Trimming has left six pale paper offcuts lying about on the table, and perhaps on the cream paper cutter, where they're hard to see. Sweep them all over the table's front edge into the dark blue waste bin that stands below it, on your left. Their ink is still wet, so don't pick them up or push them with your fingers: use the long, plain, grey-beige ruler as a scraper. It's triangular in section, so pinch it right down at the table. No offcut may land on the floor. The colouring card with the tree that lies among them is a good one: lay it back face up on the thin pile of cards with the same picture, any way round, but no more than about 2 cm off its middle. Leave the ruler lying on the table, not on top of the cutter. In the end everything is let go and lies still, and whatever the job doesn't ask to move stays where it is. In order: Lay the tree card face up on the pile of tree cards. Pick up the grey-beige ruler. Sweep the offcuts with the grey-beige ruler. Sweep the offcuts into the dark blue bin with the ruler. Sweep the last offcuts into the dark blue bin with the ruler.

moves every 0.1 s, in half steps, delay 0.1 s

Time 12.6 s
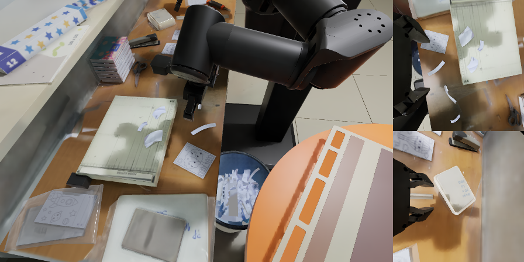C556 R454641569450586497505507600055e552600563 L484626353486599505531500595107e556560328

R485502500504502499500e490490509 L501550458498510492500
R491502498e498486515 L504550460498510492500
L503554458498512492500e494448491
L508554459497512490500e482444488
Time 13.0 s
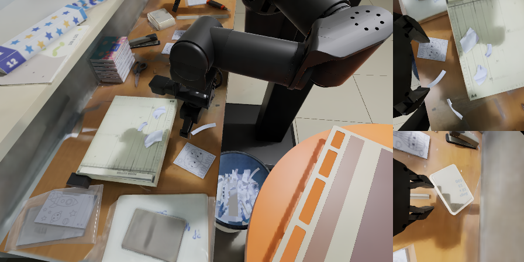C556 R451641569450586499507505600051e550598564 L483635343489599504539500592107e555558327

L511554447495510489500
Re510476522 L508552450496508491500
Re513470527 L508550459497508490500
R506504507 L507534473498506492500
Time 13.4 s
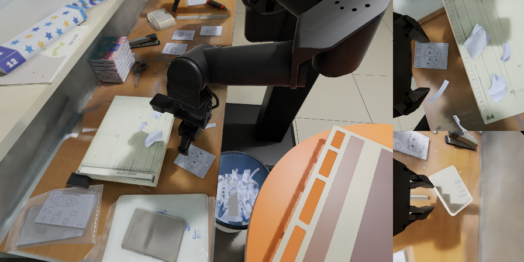C556 R451641569449586499507505600051e551596566 L482645334495600502546501589107e552551326

L506526476498504494500
L502526477
Re515462531 L505524478499502496500
Re516456537 L506520482499504496500
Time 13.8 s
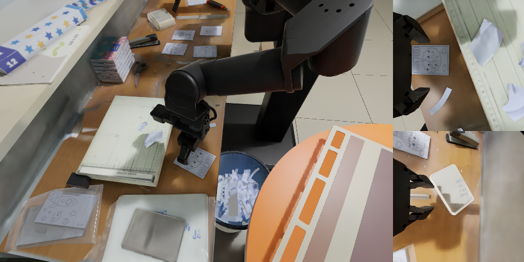C556 R451641569449586498506506600051e552595568 L483651329497600501549500587107e548550325

R506506509 L502516485
R501502498 L503514489497502497500
Re510470522 L504512491
Re511464526 L501510489
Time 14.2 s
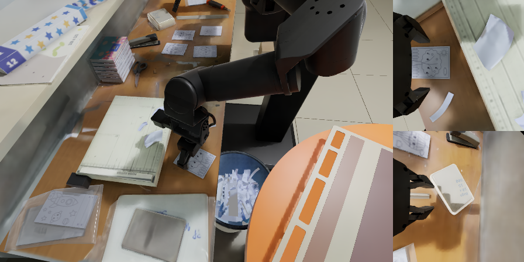C556 R451641569450586499506505600051e553591571 L483654327499600500551500586107e546550325

R504504507 L503510487
L502512491499502498500
L505508495
Re506478515 L503504497
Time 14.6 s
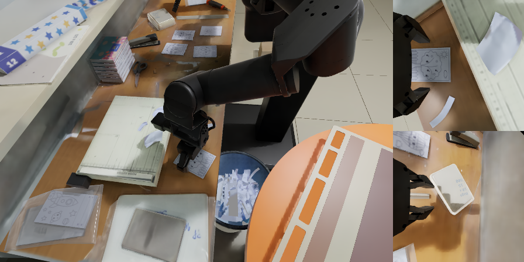C556 R451641570450587499506505600051e554587573 L482655325499600500552501585107e545550325

Re505482511 L503502497
hold
hold
hold
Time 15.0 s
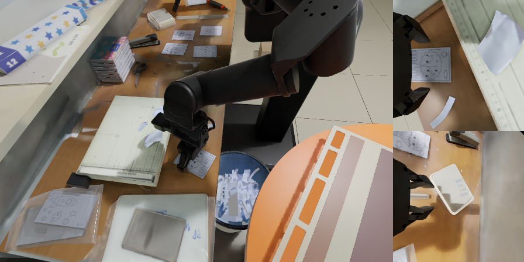C556 R451641570450587499507505600051e554585575 L483656325500600500552500585107e545550325

hold
hold
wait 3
L500506500
L500510500
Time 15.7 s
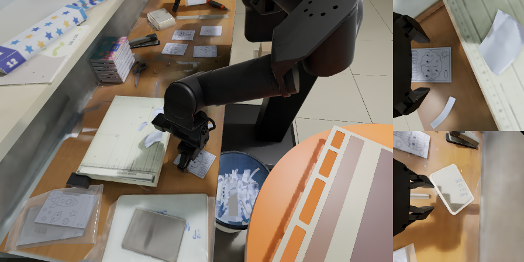C556 R451641570450587499507505600051e555585575 L483656324500600500552500585107e545550325

L500508500
L498508501500500500496
L498510501
L496506501
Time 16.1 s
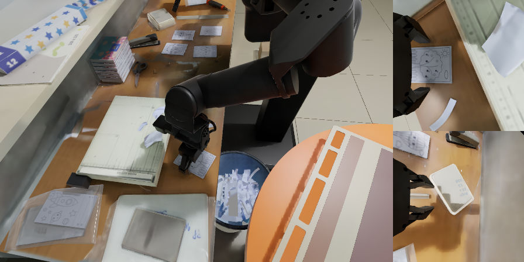C556 R451641570450587499507505600051e555585575 L484658324500600500552500586105e544550325

L496508501
L496510501
L498506501
L496504501
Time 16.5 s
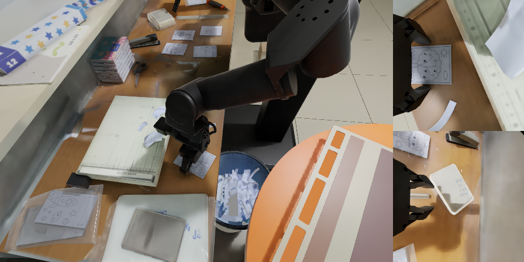C556 R451641570450587499507505600051e555585575 L484660324501600500552500586103e543551325

L494504502
L496506501
L496506501
L500500500
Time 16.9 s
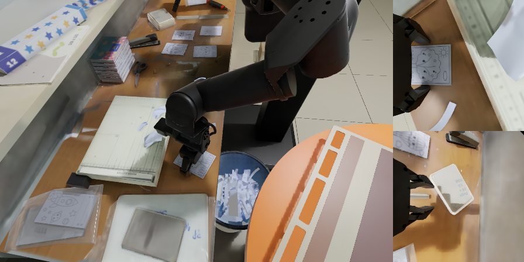C556 R451641570450587499507505600051e555585575 L484661324501600500552500586104e543551325

L500500500
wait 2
L500498500500500500491
L500494500500500500491
L500492500500500500482
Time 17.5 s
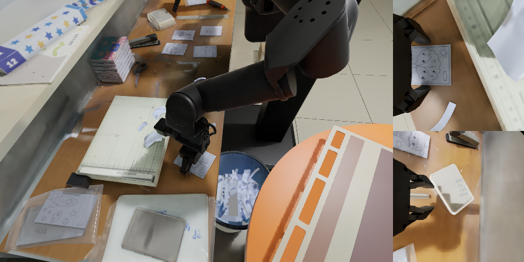C556 R451641570450587499507505600051e555585575 L484661324500600500552500586103e543551325

L500492500500500500484
L502496499500500500488
L504498501499500498492
L504500501499500498493
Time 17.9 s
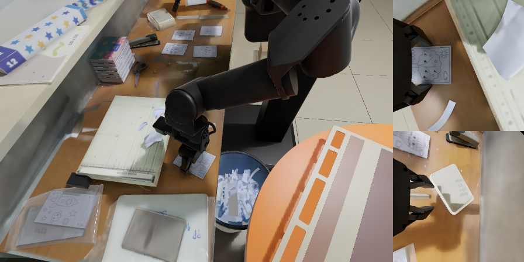C556 R451641570450587499507505600051e555585575 L483659324500600500552500586092e544550325

L504500501500500500493
L502500501500500500493
hold
hold
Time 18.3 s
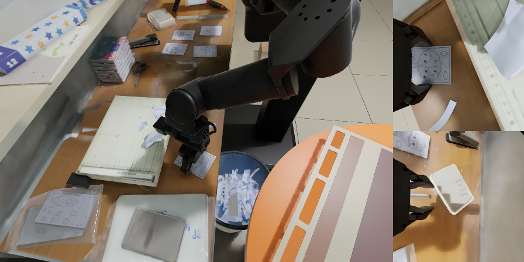C556 R451641570450587499507505600051e554585575 L484659324500600500552500586092e544550325

hold
R498500499500500500491 L500492500
R498502499500500500491 L500486500
R491504498502502499474 L500472508
R487506497502502501478 L501464518500496500490
R486508493501500502472e490496503 L501468541502492499490
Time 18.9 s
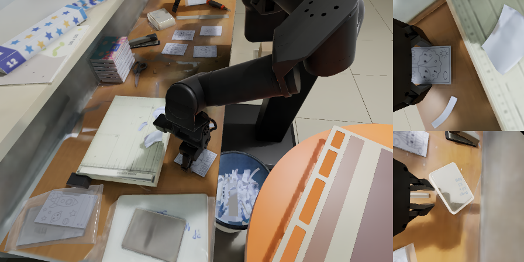C556 R451642570450587501508504600031e554585575 L485655325501600500551499586092e545550325

R488510495500500500482e490494503 L497472561502490501490
R494506500502500499491 L494480547502494501504
R492506500 L496490547502494501500
R492512500 L502498562502490501490
